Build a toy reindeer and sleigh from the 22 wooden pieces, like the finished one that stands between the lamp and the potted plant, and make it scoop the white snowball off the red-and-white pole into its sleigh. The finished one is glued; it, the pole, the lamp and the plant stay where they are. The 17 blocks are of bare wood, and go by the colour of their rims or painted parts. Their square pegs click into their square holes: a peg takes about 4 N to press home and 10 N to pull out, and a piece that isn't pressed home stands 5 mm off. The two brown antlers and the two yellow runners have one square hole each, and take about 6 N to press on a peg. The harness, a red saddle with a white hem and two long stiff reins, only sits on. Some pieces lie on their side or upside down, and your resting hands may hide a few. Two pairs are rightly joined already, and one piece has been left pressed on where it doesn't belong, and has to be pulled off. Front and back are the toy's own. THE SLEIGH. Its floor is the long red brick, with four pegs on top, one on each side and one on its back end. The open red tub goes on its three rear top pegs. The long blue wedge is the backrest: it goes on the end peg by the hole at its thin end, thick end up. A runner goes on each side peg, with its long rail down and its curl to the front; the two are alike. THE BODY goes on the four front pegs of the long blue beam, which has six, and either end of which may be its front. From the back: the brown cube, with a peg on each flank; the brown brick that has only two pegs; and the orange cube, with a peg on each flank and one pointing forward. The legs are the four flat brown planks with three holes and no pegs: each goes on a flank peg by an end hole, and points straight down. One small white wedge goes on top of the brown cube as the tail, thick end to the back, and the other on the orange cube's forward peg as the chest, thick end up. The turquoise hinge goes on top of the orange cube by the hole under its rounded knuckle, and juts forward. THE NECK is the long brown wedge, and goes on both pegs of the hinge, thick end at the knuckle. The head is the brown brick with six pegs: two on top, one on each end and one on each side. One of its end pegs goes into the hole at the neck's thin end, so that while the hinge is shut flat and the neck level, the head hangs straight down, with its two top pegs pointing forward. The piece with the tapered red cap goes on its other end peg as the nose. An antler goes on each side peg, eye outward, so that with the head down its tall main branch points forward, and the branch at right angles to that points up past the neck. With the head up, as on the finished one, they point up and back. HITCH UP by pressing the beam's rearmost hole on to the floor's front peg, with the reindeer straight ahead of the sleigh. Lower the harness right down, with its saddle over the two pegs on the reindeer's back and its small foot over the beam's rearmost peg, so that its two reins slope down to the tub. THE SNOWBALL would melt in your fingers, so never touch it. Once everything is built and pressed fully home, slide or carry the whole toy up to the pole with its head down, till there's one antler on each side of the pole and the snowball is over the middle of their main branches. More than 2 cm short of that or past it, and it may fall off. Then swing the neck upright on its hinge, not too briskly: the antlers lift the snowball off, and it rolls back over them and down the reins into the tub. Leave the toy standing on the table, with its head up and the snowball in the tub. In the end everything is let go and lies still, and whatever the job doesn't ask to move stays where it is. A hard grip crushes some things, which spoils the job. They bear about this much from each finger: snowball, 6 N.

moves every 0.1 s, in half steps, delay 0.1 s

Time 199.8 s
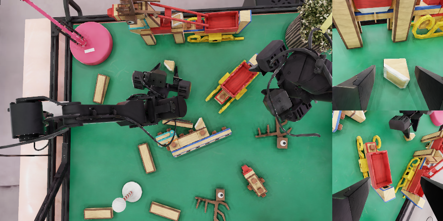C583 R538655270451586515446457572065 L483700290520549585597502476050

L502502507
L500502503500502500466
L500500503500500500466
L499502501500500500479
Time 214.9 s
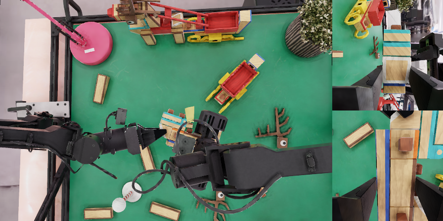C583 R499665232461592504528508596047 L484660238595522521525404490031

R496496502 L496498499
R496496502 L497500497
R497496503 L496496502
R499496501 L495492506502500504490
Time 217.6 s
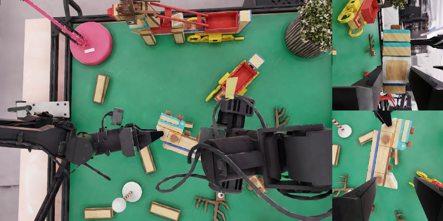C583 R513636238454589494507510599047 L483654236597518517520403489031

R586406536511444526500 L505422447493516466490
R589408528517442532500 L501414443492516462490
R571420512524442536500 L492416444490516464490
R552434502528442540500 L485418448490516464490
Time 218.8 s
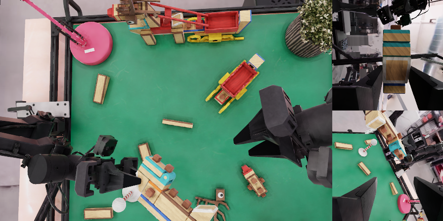C583 R521608233422551464438431537047 L477621215595469496469405503031

R433530413533466547500
R446528414528470543500
R456524432518480530500
R461520448512488519500
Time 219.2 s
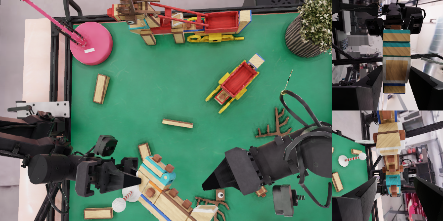C583 R508614215418535454458409507047 L477621215595469496469405503031

R478510474506496508500
R493504493
hold
hold
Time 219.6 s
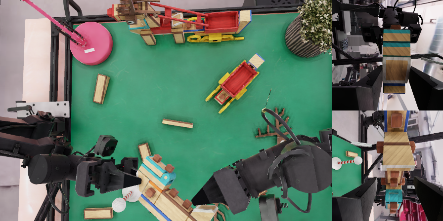C583 R504616211418532453463407502047 L477621215595469496469405503031

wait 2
R487500493499502501500
R474504484497504500500
R467508480
R467508483
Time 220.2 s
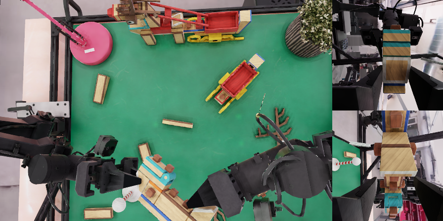C583 R501616209417531453464407503047 L477621215595469496469405503031

R473506488
R480506489
R487504493
R491502497
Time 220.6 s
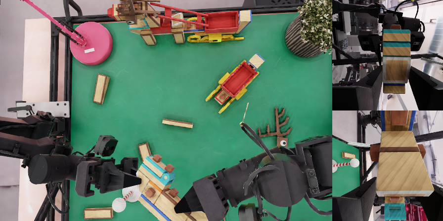C583 R497618206417531453463407503047 L477621215595469496469405503031

R497500500500500500469
R497502500500500500469
R499500501500500500480
R500500500500500500486
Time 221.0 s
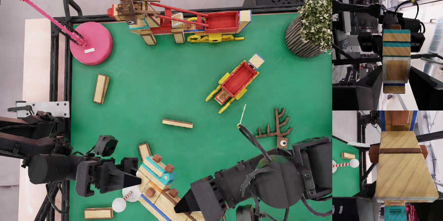C583 R496618206417531453463407503031 L477621215595469496469405503031

R500498500500500500486
R499500501500500500486
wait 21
L499498499500500500514
L500500500500500500514
L500500500500500500511
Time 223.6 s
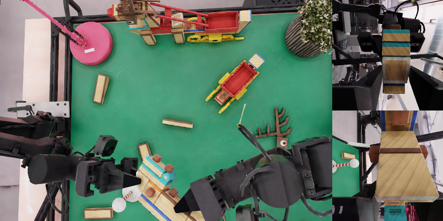C583 R496618206417531453463407503031 L477620215595469496469405503037

hold
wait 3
L473508500
L448516500
L457538487505506518500
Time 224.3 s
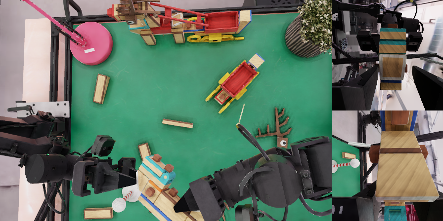C583 R496618206417531453463407503031 L474621215595469496469405504043

L479554475510510534500
R500480500 L516582465513514553506
R500462500 L537600463512516563506
R517446511 L541608473505514568500
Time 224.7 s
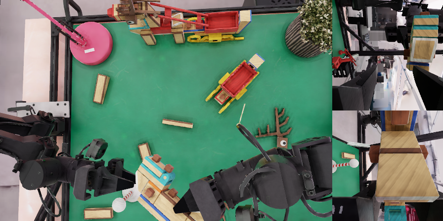C583 R496616206417531453463407503031 L473634210599495488495400498047

R532448519 L536614482503510571500
R546470527 L522612494497506571500
R552494526 L511608500494502571500
R545514522 L497604506491496571500
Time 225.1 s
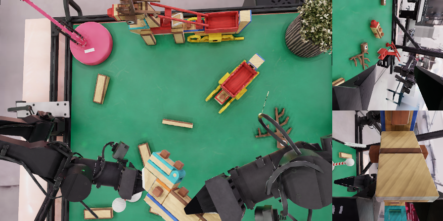C583 R502608210417531453463407504031 L480657207589543482543410497048

R535520519 L488596510490494570500
R519512509 L475586512487490570500
R506504503 L466576513484488570500
L457566511486484568500
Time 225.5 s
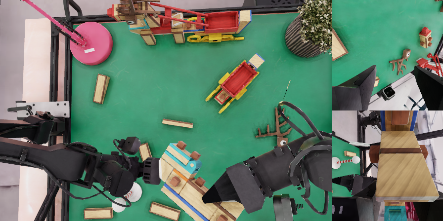C583 R508610213417531453463407504031 L478676210559579482580441506048

L454558512487480564500
L455546507488480557500
L459538506488482551500
L470534502490486537500
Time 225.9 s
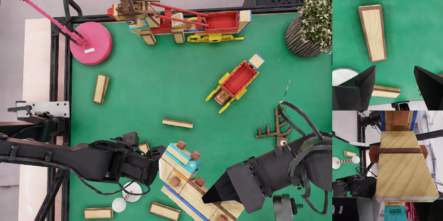C583 R508610213417531453463407504031 L470688212524595479596481522048

L477536498493488529500
L489522498498494514500
L496506499
hold
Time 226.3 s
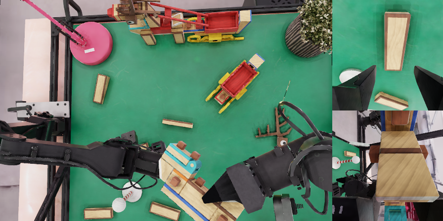C583 R508610213417531453463407504031 L466694213509597477596498529048

hold
L503514494
L507530490499500501500
L505540488
L504538490
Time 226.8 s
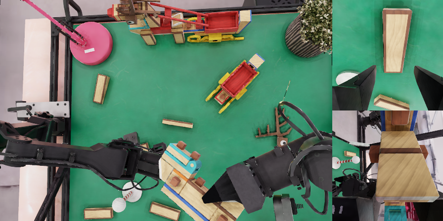C583 R508610213417531453463407504031 L467698211509597477596498528048

L501532493
L500524494
L501514496
L500508497
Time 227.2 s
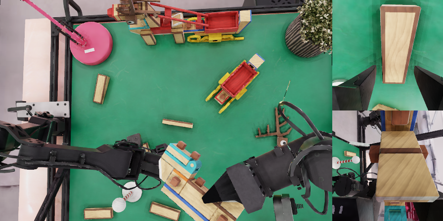C583 R508610213417531453463407504031 L467703210509597477596498528048

L499504499500500500468
L499502499500500500468
L500502500500500500480
L500500500500500500487
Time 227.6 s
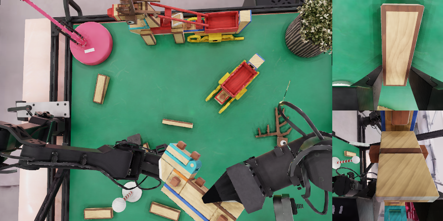C583 R508610213417531453463407504031 L467704210509597477596498528031

L499500499500500500487
L500500500500502500487
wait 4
L500472500
L501444501
L499412516496494496490
L495396528494488495490
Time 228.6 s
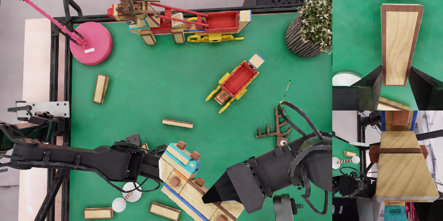C583 R508610213417531453463407504031 L467697210509597476596498529031

R486514515503510497490 L485388546493482493490
R470528529504522493490 L474388555491478492490
R454550547507536487490 L458396562491474489490
R446562561509542484490 L450400566490472488490
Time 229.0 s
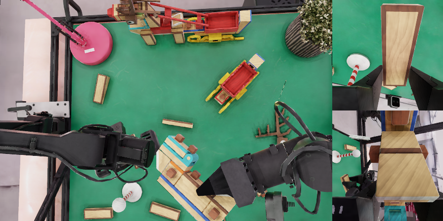C583 R505614216414535462461408505031 L464675220517595473591495541031

R449570573512548484490 L442406566490466485490
R451574580515552484490 L440406564489462482490
R461578584519556482490 L473406570489454476490
R469578589521558484490 L507402575486446471490
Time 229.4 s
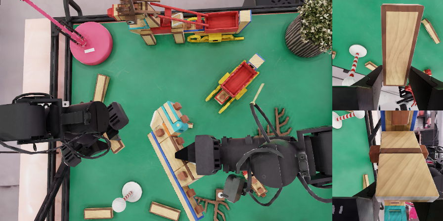C583 R494628231412547496453412510031 L453655235534590473577489562031

R482574590523558484490 L556418572488450472490
R491572590523558484490 L589436566489458474490
R503566585528556485490 L608462563491466478490
R513558580529554486490 L611476562491470481490
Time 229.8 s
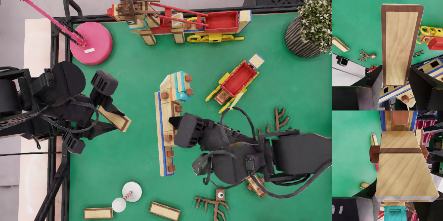C583 R491643248424553538449415514031 L465640250558579481550483585031

R518546569529548489490 L601504547492478485490
R520538557526542489490 L586524536494484486490
R520528543522532491490 L560540518496490493490
R518518530520526494490 L543544507497494497490
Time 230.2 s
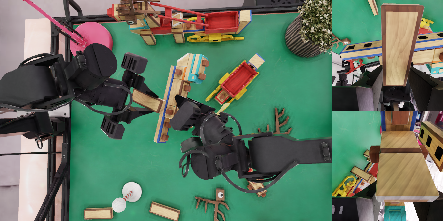C583 R494651261444547569447417514031 L483642259568572486536484592031

R510510515511514497490 L520526499
R504506504504504498490 L507508498
hold
hold
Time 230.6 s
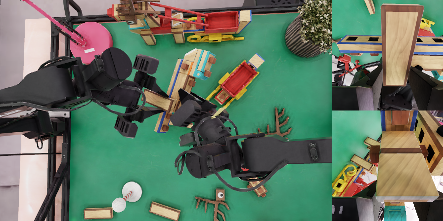C583 R495653263451543576446417512031 L487647259568572487534485593031

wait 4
L499500501503500500490
L497504500
L499506501
L501504501
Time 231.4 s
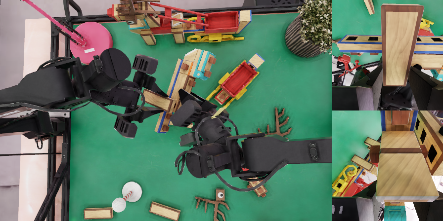C583 R495653263451543576446417512031 L487647259568572488534484593031

L503506500
L503506500
L503508500
L506508500
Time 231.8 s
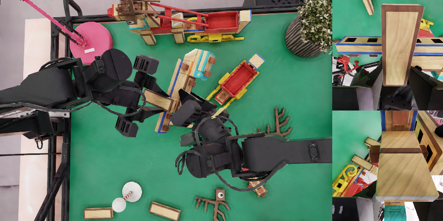C583 R495653263451543576446417512031 L487648259569572488534483593031

L507508498
L506508500
L503510500501500499490
L501510499
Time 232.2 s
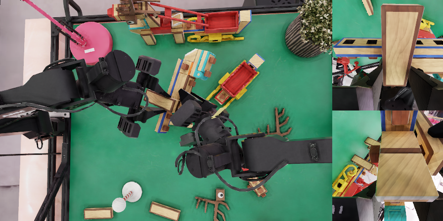C583 R496653263451543576446417512031 L488649259569572488534483592031

L500512500
L501512501500498500490
L503510500
L504512498
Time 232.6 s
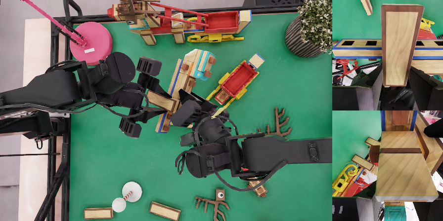C583 R496654263452543576445417512031 L488650259570571488534482592031

L501514499
L500514500501500499490
L500514500
L500516500
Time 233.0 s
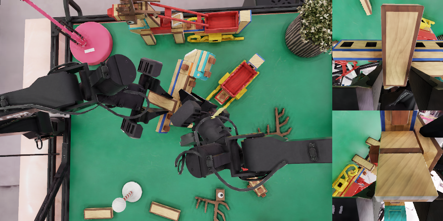C583 R496654263452543576444418512031 L489652259571570489533481593031

L500516500501498501490
R499496501 L500516500
R497494500 L500500500500500500490
R499494501 L500500500
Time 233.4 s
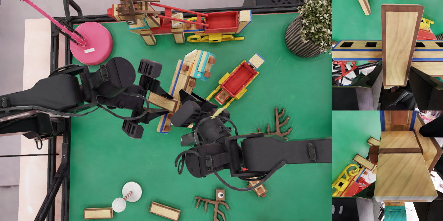C583 R496655263452544576443418511031 L489652259572569490532480593031

R499494501 L499502501
L497504500
L497502500
hold
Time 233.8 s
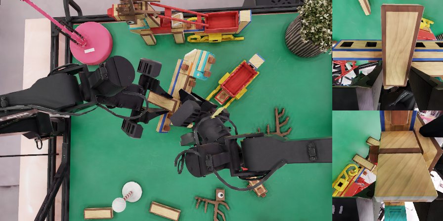C583 R496655264452544576444418512031 L489652259572569490532481593031

L497494500
L497484500499502504490
L499484501
L499486501497502503490
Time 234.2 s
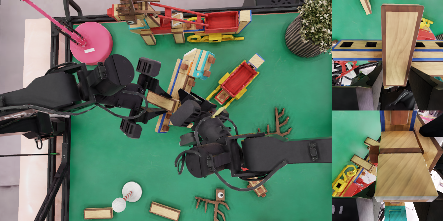C583 R495653264451543576446417512031 L488650259570570489533482593031

R501506499 L499492501
R501504499 L499496501
R501506499
R501506501
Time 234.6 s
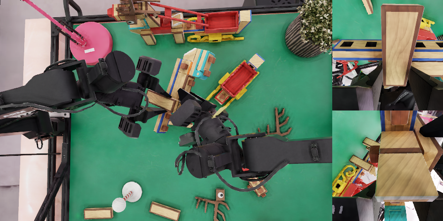C583 R495652264451542576447416513031 L488649259569571488534483593031

R501506501
R501504499
R501506499
R501504501
R501506501 L501498501500500500514
R501506499 L501498501500500500514
R501504499 L500500500500500500511
hold
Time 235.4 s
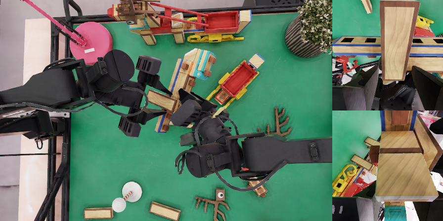C583 R496653264451543576446417512031 L488649259570571488534483593043

hold
hold
hold
L485478502
L466456507
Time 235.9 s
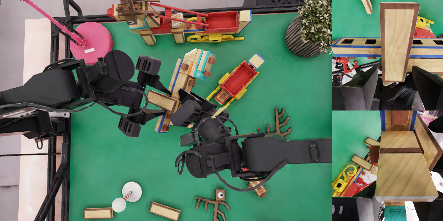C583 R495653263451543576446417512031 L488648259570571488534483593043

L470416505503504500506
L480392504504506501506
L479378481508514500500
L473380461514522499500
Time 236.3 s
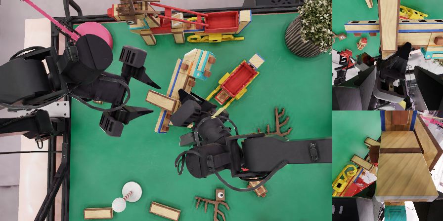C583 R495653263451543576446417512031 L482628259569571487538480591049

L469396430523536499500
L468410411530546498500
L475438392535554497500
L477456381538560494500
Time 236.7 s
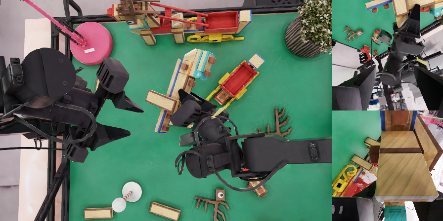C583 R495653263451543576446417512031 L478610244566573480559467574049

L479480379539562493500
L480494380539562493500
L477516381539564496500
L473530379538564497500
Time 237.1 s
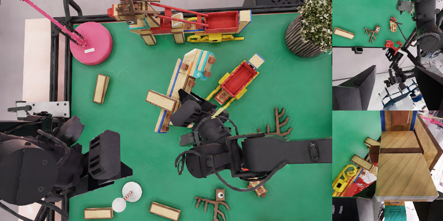C583 R495653263451543576446417512031 L473607218559576473580449531049

L469550384537562499500
L465560385538562500500
L459574397537558501500
L455580404535556503500
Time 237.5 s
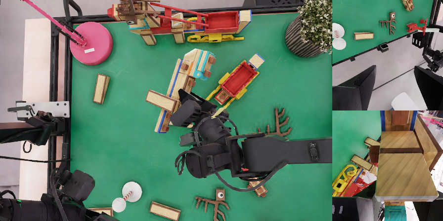C583 R495653263451543576446417512031 L465619190545584471581448474049

L450592415535552503500
L445596424534550502500
L438602434534550502500
L434602442533550503500
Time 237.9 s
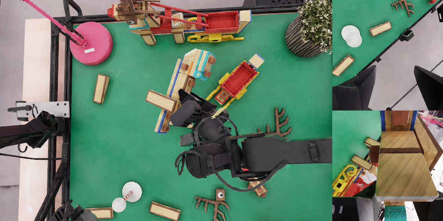C583 R495653263451543576446417512031 L454636175535591476568458440049

L429606456534548502500
L424606465533548500500
L420606475534550499500
L417604483534550499500
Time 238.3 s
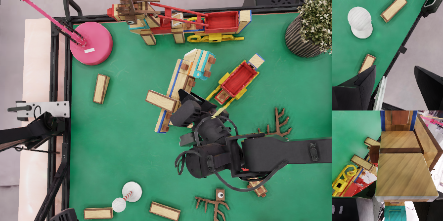C583 R495653263451543576446417512031 L438658166527595487542476413049

L418606497534550499500
L420604507532550497500
L455600510523534496500
L488594508513518498500
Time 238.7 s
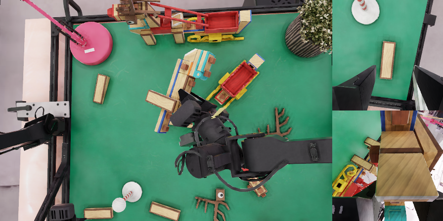C583 R495653263451543576446417512031 L421679166526597499510496401049

L509578505506506500500
L514562502
L510532501
L503510500
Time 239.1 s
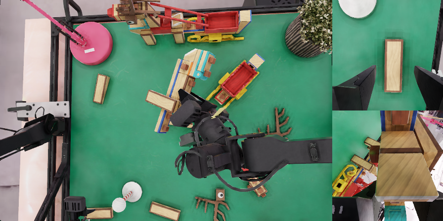C583 R495653263451543576446417512031 L422694166527596501505500400049

hold
hold
hold
hold
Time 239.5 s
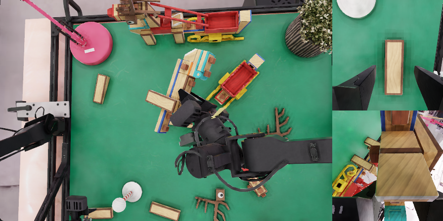C583 R495653263451543576446417512031 L422694166527596501504500400049

hold
L506516500499498499500
L508532500
L510540501
L509540503
L507532501
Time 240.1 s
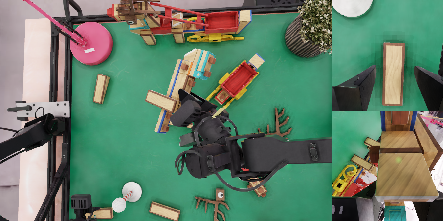C583 R495653263451543576446417512031 L424701166527596501506499400049

L504526501
L503514500
L501508501
L500506503500500500468
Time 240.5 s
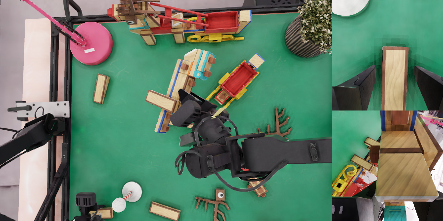C583 R495653263451543576446417512031 L425704166528596501506499400049

L499504501500500500468
L499502501500500500479
L500500500500500500487
L500500500500500500487
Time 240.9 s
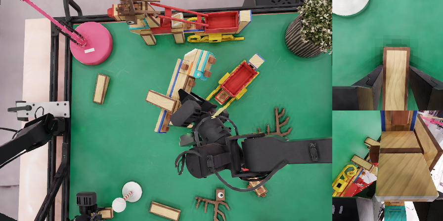C583 R495653263451543576446417512031 L425704166528596500506499400031

L499500499500500500487
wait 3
R497504494490502510490 L497472500
R493506490482504519490 L493446502
R488508483473504529490 L483412498
R485510478466504537490 L473394497
R485514475462504541490 L491380495500504494490
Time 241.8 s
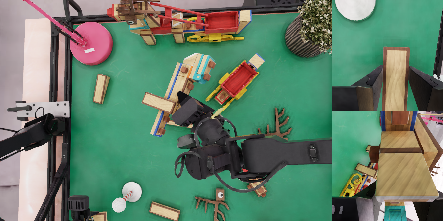C583 R494655261447546571459413525031 L423692166528596500505499400031

R485512475459506541490 L515376495500510489490
R485510472456506541490 L542374498499514480490
R485508469455506540490 L554376504501516476490
R485510469453508538490 L560378515502514474490
